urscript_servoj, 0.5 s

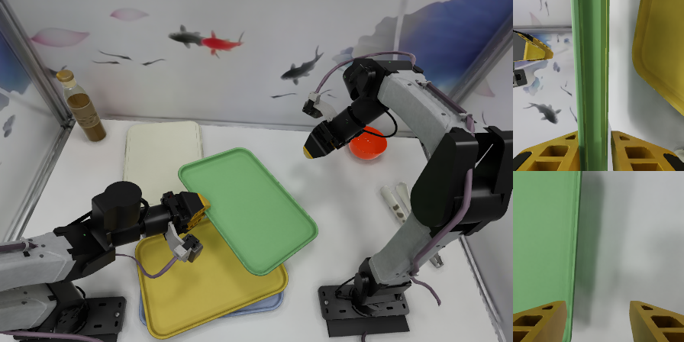R joints 3 97 84 -75 -29 -34, 311 -212 171, 2 49 -87, 62 -69 -38, 41. L joints -47 62 11 31 17 95, 183 46 130, 40 -86 -31, -15 28 -95, 16. Camera -119 1 707, 57 -11 -82, -7 -99 9
servoj([0.0549, 1.6961, 1.4735, -1.3011, -0.5022, -0.5957]) # right
rq_move(145) # right
servoj([-0.8206, 1.0826, 0.1992, 0.5465, 0.3016, 1.6548]) # left
rq_move(213) # left

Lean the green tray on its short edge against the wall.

servoj([0.0543, 1.6904, 1.4881, -1.2883, -0.5286, -0.5329]) # right
rq_move(148) # right
servoj([-0.8191, 1.0729, 0.2192, 0.5484, 0.3237, 1.6560]) # left
rq_move(255) # left
